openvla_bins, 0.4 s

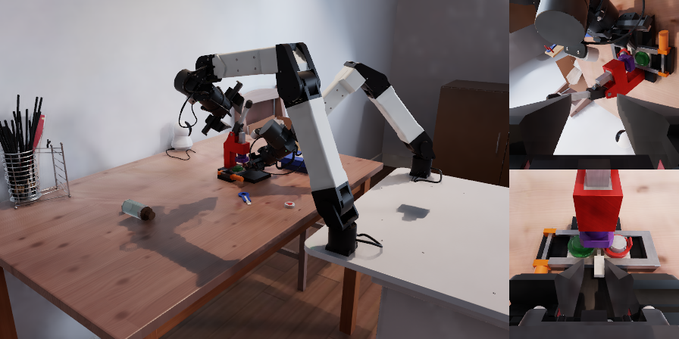R -13 -9 1439, -63 37 68, 64 -25 72, 25. L -59 -144 1249, 36 27 89, -60 80 0, 44. Camera 502, 1 -94 -33

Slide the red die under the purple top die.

118 132 117 128 128 128 75 128 128 128 128 128 128 130
